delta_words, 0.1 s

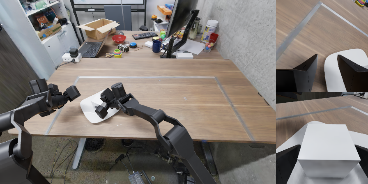R -218 580 475, -82 41 39, 43 0 90, 86. L -377 530 465, 4 64 76, 86 -41 30, 33. Camera 632, -1 72 69, 100 1 0

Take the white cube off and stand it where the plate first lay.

R left 3 down 4 away 1 tipaway 0 close 1 L right 0 close 1
